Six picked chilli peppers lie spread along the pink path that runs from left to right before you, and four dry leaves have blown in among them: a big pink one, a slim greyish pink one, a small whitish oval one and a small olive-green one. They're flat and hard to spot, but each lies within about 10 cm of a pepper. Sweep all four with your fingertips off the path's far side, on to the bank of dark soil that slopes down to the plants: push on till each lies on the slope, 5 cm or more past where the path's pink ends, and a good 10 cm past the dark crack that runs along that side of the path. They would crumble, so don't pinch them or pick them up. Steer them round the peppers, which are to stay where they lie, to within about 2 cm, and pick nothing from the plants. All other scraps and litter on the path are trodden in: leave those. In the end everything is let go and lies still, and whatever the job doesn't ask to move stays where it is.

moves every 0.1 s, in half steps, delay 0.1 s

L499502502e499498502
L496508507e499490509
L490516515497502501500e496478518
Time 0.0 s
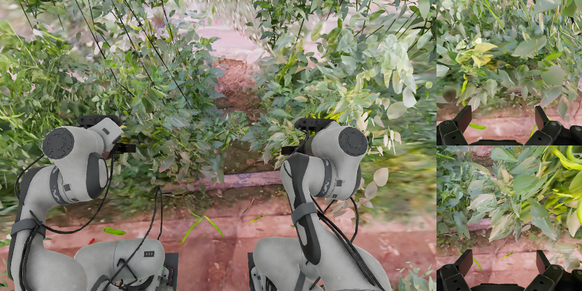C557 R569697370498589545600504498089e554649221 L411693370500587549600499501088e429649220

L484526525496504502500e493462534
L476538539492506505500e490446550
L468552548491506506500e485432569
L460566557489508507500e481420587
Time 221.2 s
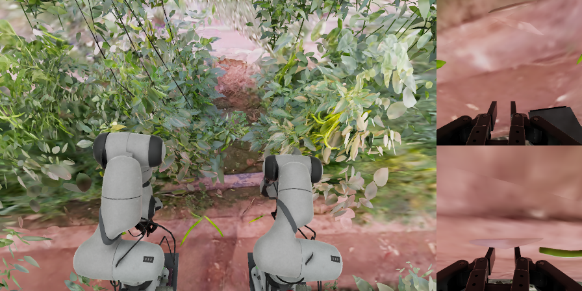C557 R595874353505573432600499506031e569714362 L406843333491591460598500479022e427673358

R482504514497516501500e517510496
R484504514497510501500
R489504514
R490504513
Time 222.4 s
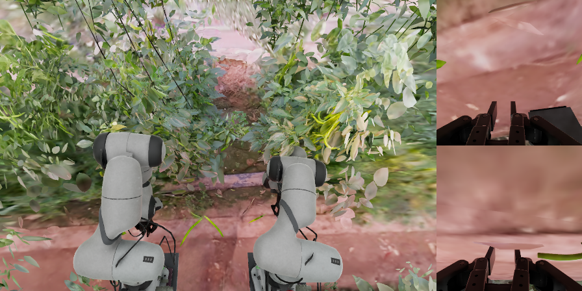C557 R594874361499573432600500499031e572716361 L406843333491591460598500479022e427673358

R488508519500500500500
R487508520
R488510523503498499500
R487510525
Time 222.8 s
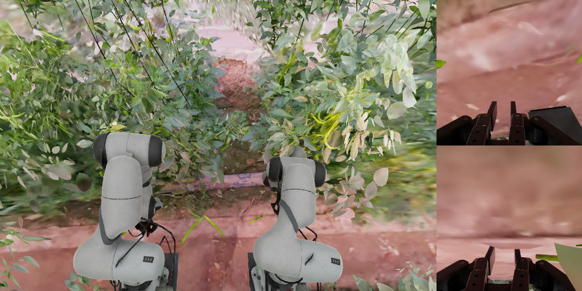C557 R594874364499573432600500499031e572717361 L406843333491591460598500479022e427673358

R486510527
R487510520
R486512519e499514497
R487512518502500501500e499514497
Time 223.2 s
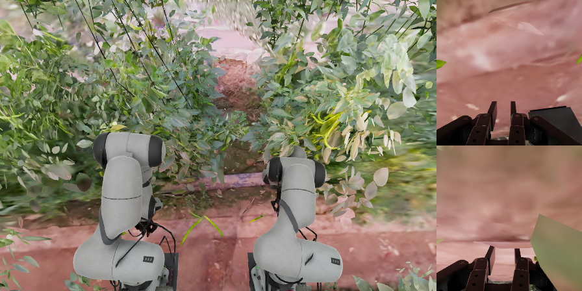C557 R594873367500574432600499499031e573718361 L406843333491591460598500479022e427673358

R486512515
R487512518
R487514520
R486514522503498499500
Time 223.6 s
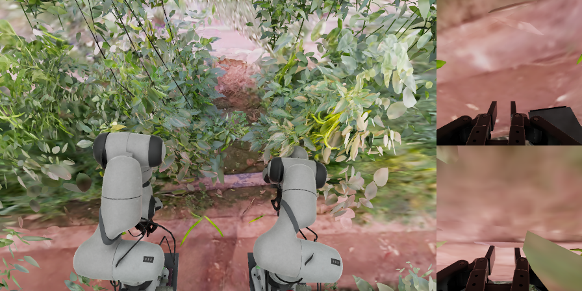C557 R594873369499574432600500498031e573718361 L406843333491591460598500479022e427673358

R485514517
R485514512
R486514508
R484514507
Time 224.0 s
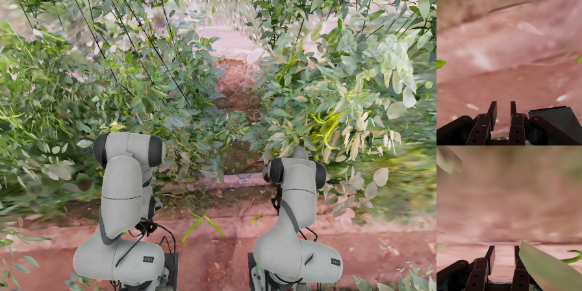C557 R595873370499574433600500498031e573719361 L406843333491591460598500479022e427673358

R485514505
R485514505
R485514505
R485512505
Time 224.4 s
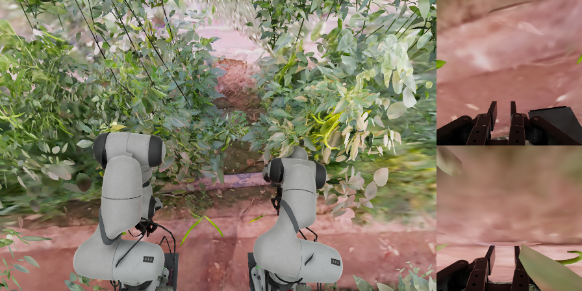C557 R595873370499574433600500498031e573719361 L406843333491591460598500479022e427673358

R485512505
R485512505
R485512505
R485512505
R485512505
R492502502
R500490500
R501482494
R504474486
R504476479
R504478474500498500500
R506478468
R506480464
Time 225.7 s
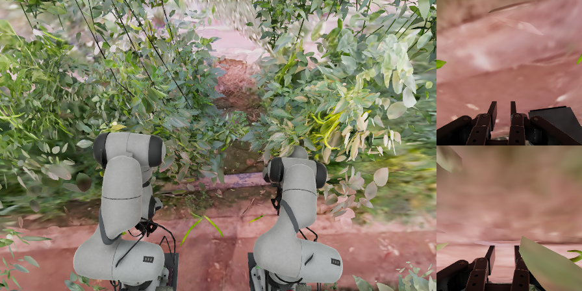C557 R595873369499574433600500498031e574718361 L406843333491591460598500479022e427673358

R507480462497496501500
R508478465
R506476471
R507474478
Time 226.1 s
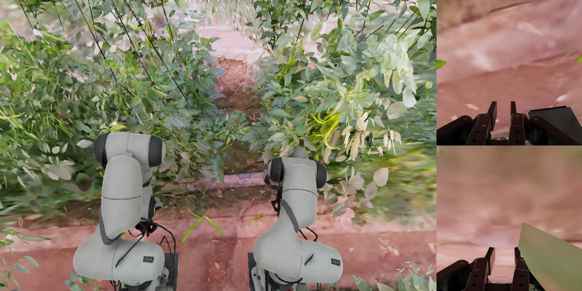C557 R595874366499574433600499498031e574718361 L406843333491591460598500479022e427673358

R506472483
R507472485
R507472485
R504476482
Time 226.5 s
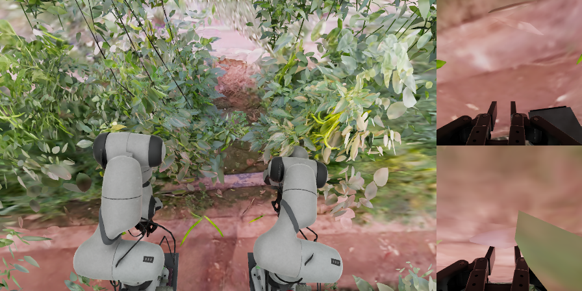C557 R595873367499575433600499498031e574716361 L406843333491591460598500479022e427673358

R500482477
R498492477
R497500482
R497504489
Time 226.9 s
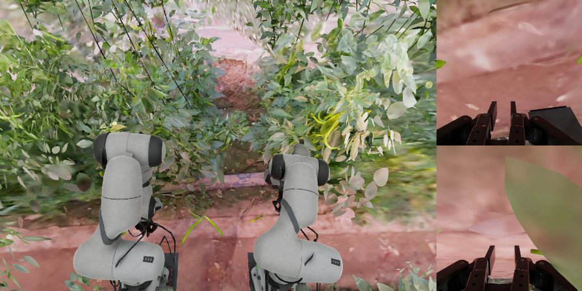C557 R596870364499574433600500499031e574713362 L406843333491591460598500479022e427673358

R499506497
R501504503
R501504506
R501504506
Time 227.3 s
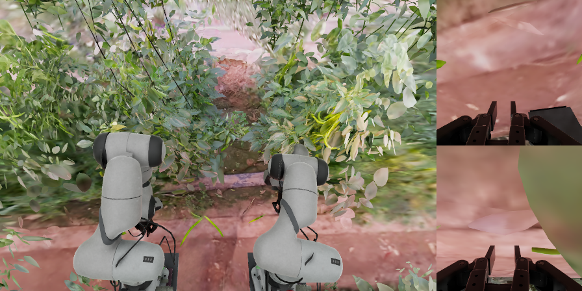C557 R595870364500574432600500500031e573713362 L406843333491591460598500479022e427673358

R501504506
R500504504
R500504504
R501504503
R499504502
R500504500
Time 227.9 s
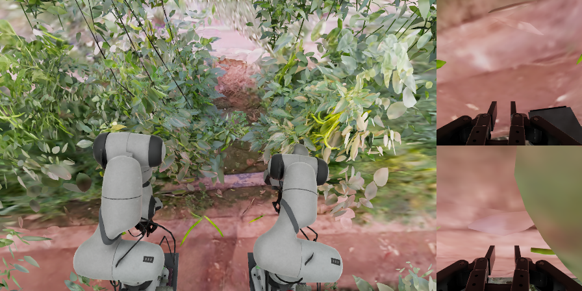C557 R596870364500574433600500500031e573713362 L406843333491591460598500479022e427673358

R498504499
R498504499
R498504499
R498504499
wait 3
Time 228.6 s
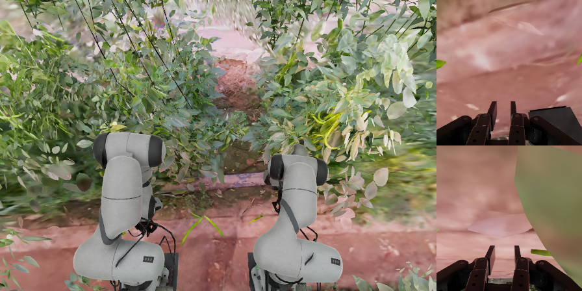C557 R596871364500574433600500500031e573714362 L406843333491591460598500479022e427673358

hold
hold
R501504498
R501510498
R501512498
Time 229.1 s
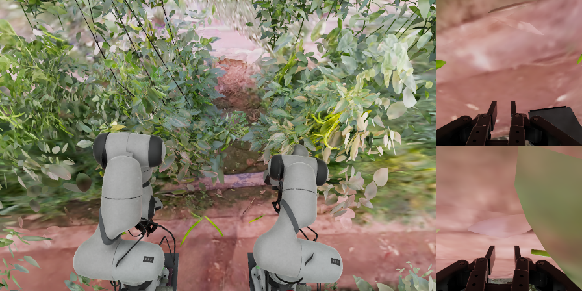C557 R596871364500574432600500500031e573714362 L406843333491591460598500479022e427673358

R501514498
R501514498
R502514501
R502512501
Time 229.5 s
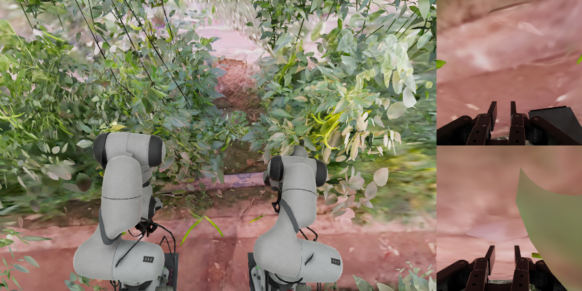C557 R596873364500574432600500500031e573716361 L406843333491591460598500479022e427673358

R502510501
R502508501
R500506500
R500506500
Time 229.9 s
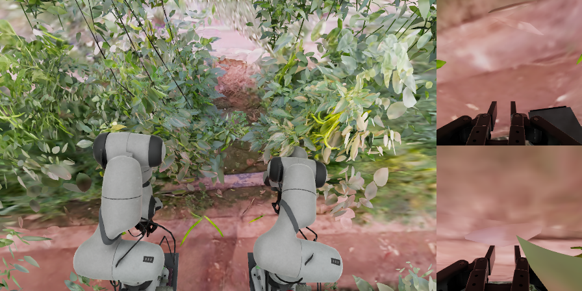C557 R596874364500574432600500500031e573717361 L406843333491591460598500479022e427673358

R500504500
R500504500
hold
hold
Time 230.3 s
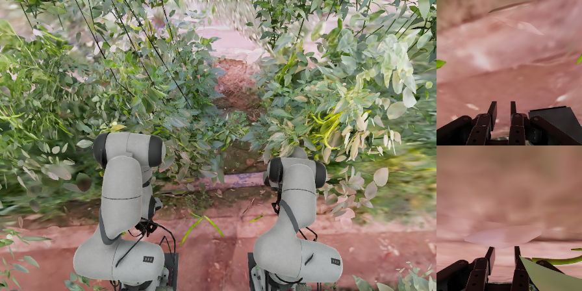C557 R596875364500574432600500500031e573718361 L406843333491591460598500479022e427673358

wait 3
R500502504
R498502511
R498502518
R498502522
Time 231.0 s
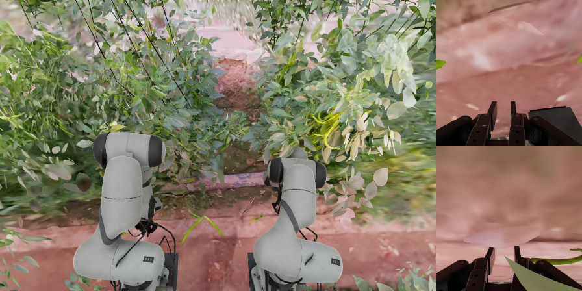C557 R596875365500573432600500500031e573719361 L406843333491591460598500479022e427673358

R497502527
R497502527503502499500
R495502527
R494502525
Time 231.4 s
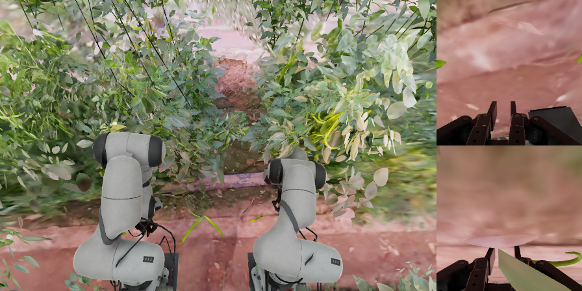C557 R597875369500574433600500499031e573720361 L406843333491591460598500479022e427673358

R493502526
R493502526503500499500
R492502528
R493502526
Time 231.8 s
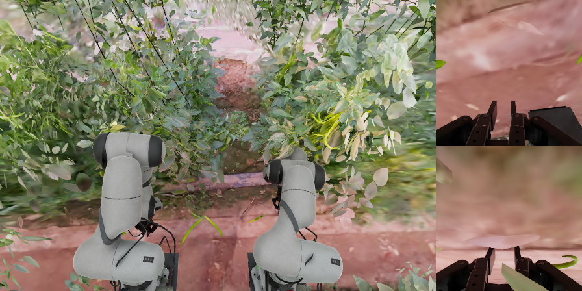C557 R597875372500575434600500500031e573721360 L406843333491591460598500479022e427673358

R494502529504500500500
R494502529e508508495
R495502527
R495502527503502499500
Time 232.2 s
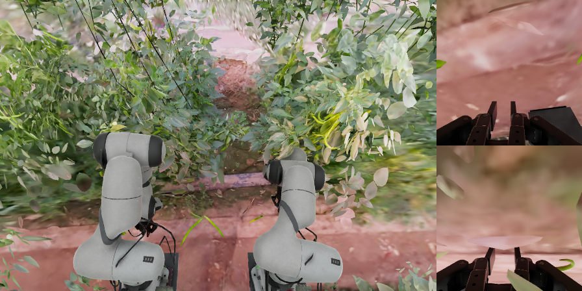C557 R596875376499576435600500499031e573722360 L406843333491591460598500479022e427673358

R499502525
R499502525504500498500
R499504525
R499504525
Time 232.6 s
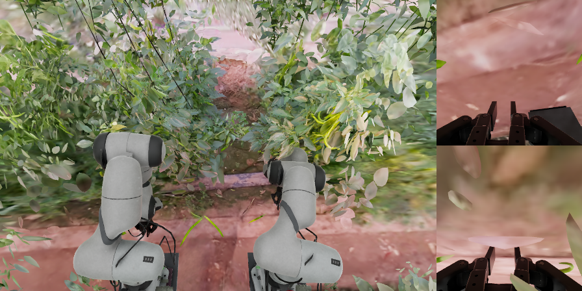C557 R596875379498577436600501499031e574723360 L406843333491591460598500479022e427673358

R499498509
R500492496
R500498486499500497500
R499504478
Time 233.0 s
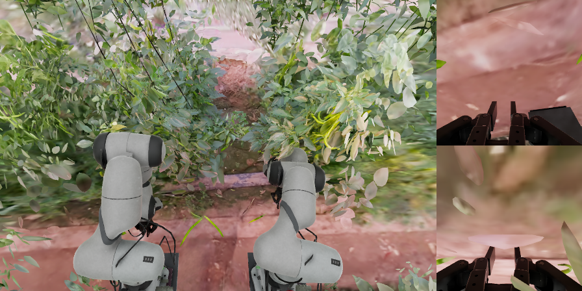C557 R596875380498577436600501499031e574723360 L406843333491591460598500479022e427673358

R499504487
R500500500500500500500
hold
hold
hold
Re497500501
R499500502501498498500e494498501
R498502503e493498503
Re493498503
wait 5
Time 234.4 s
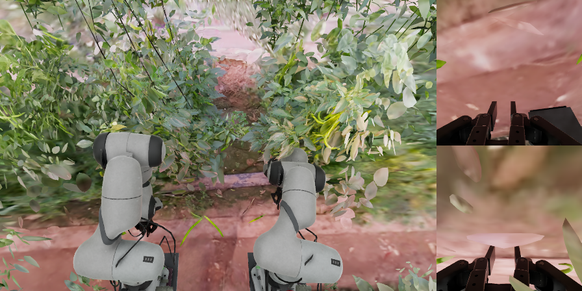C557 R596875380498577436600501499031e574723360 L406843333491591460598500479022e427673358

R501502503
R504502505
R505502508502500497500
R504502509
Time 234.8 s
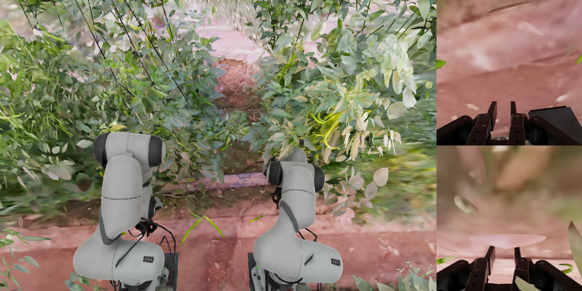C557 R595875380499577436600501499031e573724360 L406843333491591460598500479022e427673358

R503502511
R503502514504502498500
R504502517
R503502518
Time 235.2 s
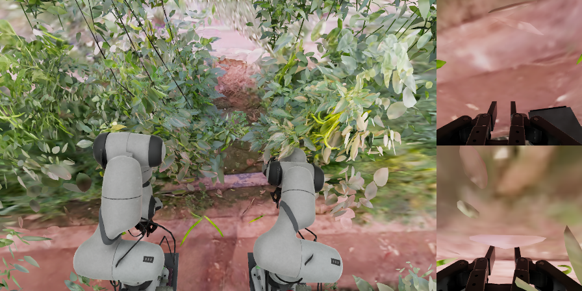C557 R595875382499578437600501500031e573724360 L406843333491591460598500479022e427673358

R502502520504502498500
R502502520
R500502519
R500502519503502499500
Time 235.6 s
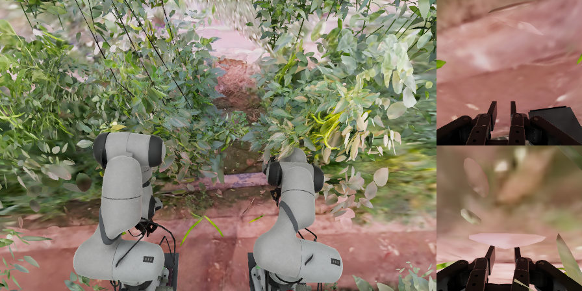C557 R595875385500579439600500500031e573724360 L406843333491591460598500479022e427673358

R500502519
R499502516503502499500
R498502518
R498500518
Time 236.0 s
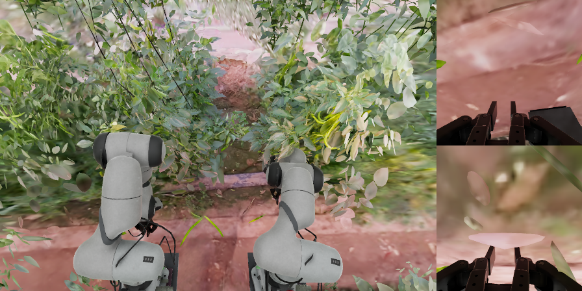C557 R596875388500580440600500500031e573725359 L406843333491591460598500479022e427673358

R497500520503502499500
R496500518502502497500e508506495
R497502517505502496500
R498504518505502496500
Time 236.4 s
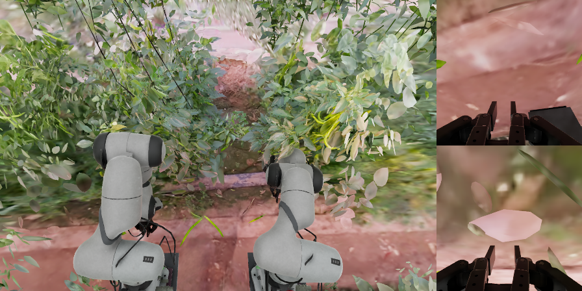C557 R595875391501581441600499500031e573726359 L406843333491591460598500479022e427673358

R501508517506504494500
R502510520508504495500
R501512522509502494500
R501514522509502494500
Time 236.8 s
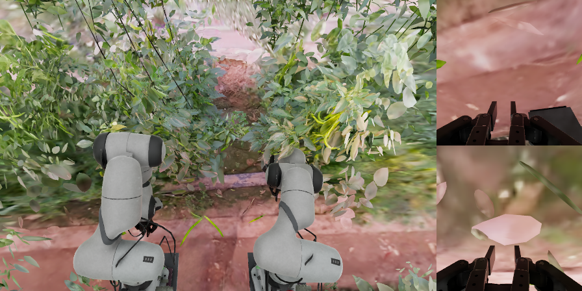C557 R595875393502582443600498500031e572726359 L406843333491591460598500479022e427673358

R502516520509500494500
R501514517508500495500
R502510515507500497500
R503510514505500496500
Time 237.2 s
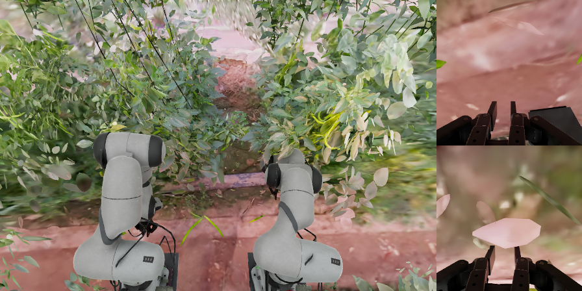C557 R595877396503585447600496500031e572727359 L406843333491591460598500479022e427673358

R503508514507502497500
R502510515507502497500
R502510515507502497500
R501510517506500499500
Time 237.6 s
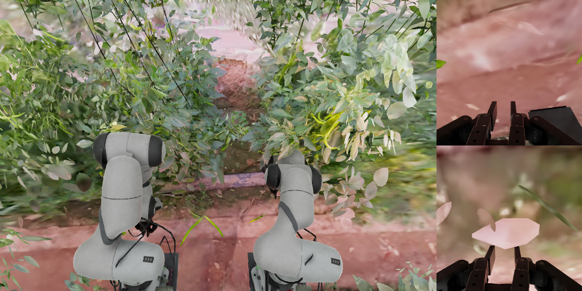C557 R595878398503586449600496500031e572727359 L406843333491591460598500479022e427673358

R503510518506500499500
R503510518508500498500
R503510518508502498500
R502510515508502498500
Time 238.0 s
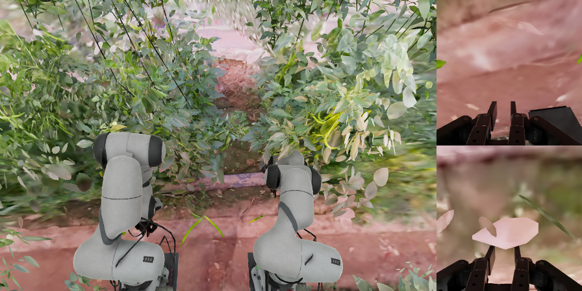C557 R595879401504588452600496500031e572728359 L406843333491591460598500479022e427673358

R502508515506502499500
R500508514506502499500
R502508515507502500500
R501510517507502500500
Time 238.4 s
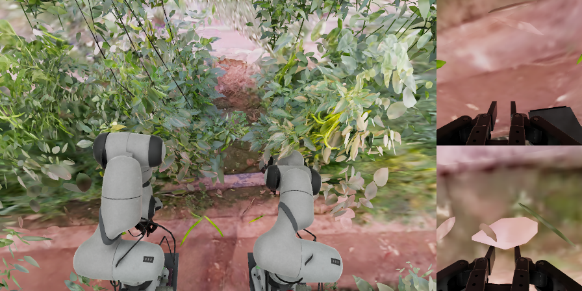C557 R595880403504589455600495500031e572729358 L406843333491591460598500479022e427673358

R501510517507502500500
R501510517507502500500
R503510518510502499500
R503510518510502499500
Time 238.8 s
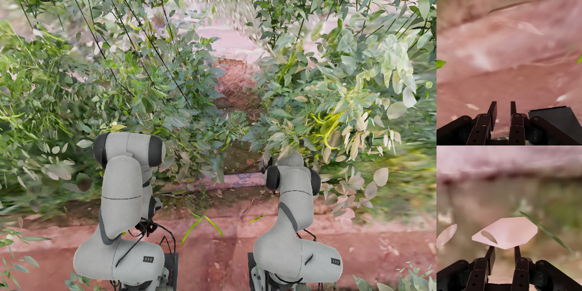C557 R594882405505591458600495500031e572730358 L406843333491591460598500479022e427673358

R503508514507502500500
R502506508
R501504506
R502504504
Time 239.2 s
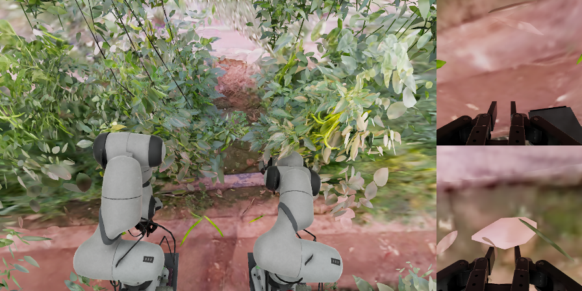C557 R595882407505592461600495500031e571730358 L406843333491591460598500479022e427673358

R501504503
hold
hold
hold
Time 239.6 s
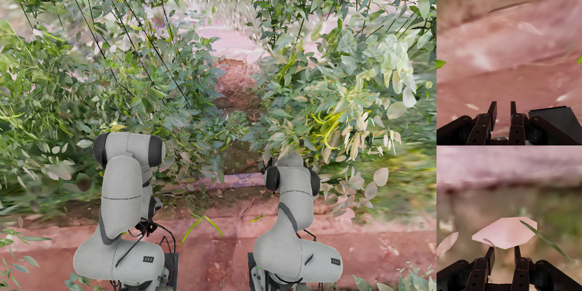C557 R594882407505592461600495500031e572731358 L406843333491591460598500479022e427673358

R504502500
R506502499
R504502498
hold
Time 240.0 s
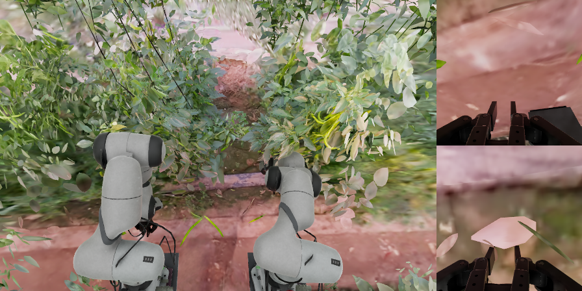C557 R595883408504592461600495499031e573731357 L406843333491591460598500479022e427673358

hold
hold
hold
R499490494500500500540 L500500500500500500540
R499480490500500500540 L499500502500500500540
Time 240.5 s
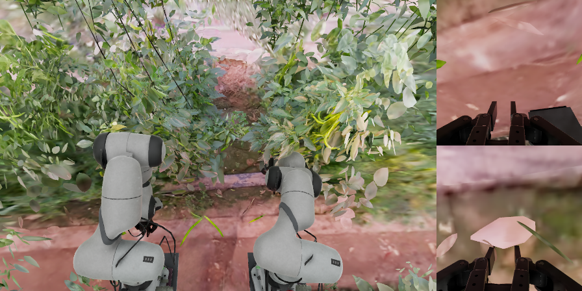C557 R595883408504592461600495499034e573730358 L406843333491591460598500479025e427673358

R497450489500500500540 L499500502500500500540
R496418488500500500540 L500500500500500500540
R496396488497500501536 L500500500500500500540
R480380476494500501528 L499500502500500500538
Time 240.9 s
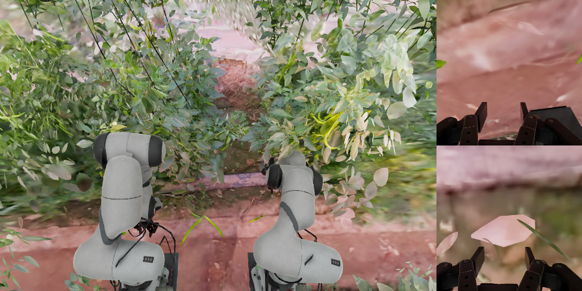C557 R595879408504593463600495499070e573725359 L406843333491591460598500479059e427673358

R466376460494500501519 L500500500500500500530
R456384449494500501510 L500500500500500500521
R446390436 L500500500500500500512
R439394427494500501500
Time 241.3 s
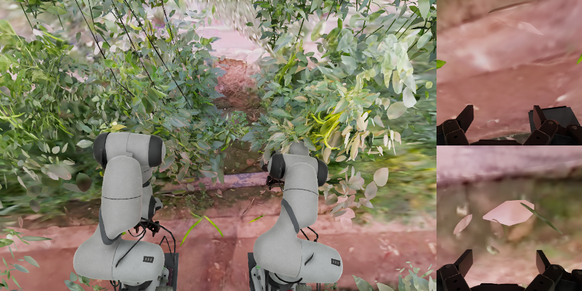C557 R591868406503593462600496499088e572710362 L406843333491591460598500479088e427673358

R439400427
R439400424494498501500
R441402425496500502500
R446406428
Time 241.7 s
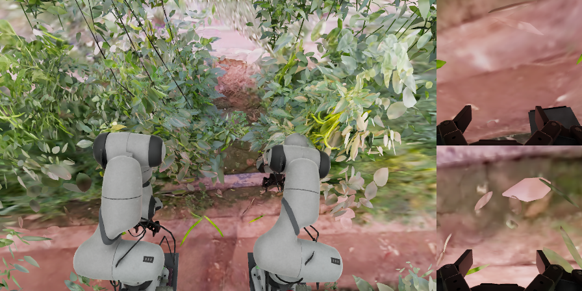C557 R582859398502592461600498500088e570697363 L406843333491591460598500479088e427673358

R460420442
R468426449497500501500
R474434455
R476438459
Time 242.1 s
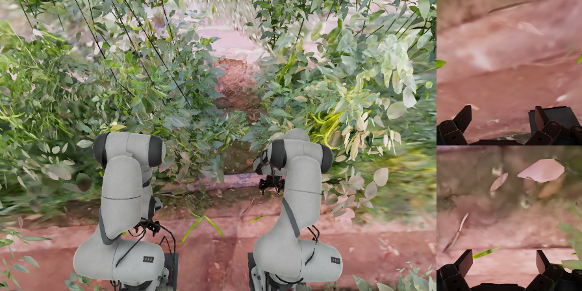C557 R576853392501592460600499500088e568688362 L406843333491591460598500479088e427673358

R477442465
R480446468
R482450472
R484454473498502499500
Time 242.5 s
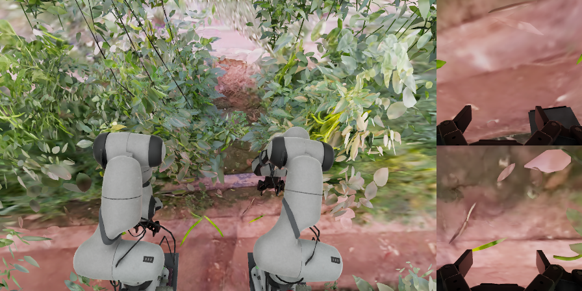C557 R573849389500592460600500500088e567684361 L406843333491591460598500479088e427673358

R487454475
R486456477
R489458479
R492460483
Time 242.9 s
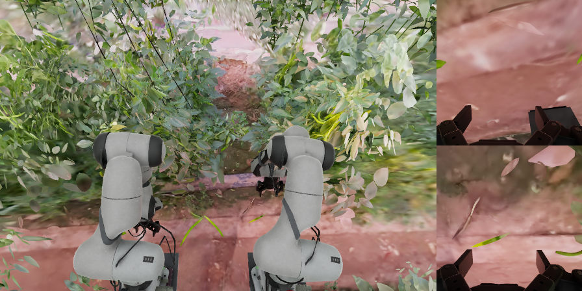C557 R572847387500591459600500500088e566682361 L406843333491591460598500479088e427673358

R495464485
R496466488
R497468489
R497470489
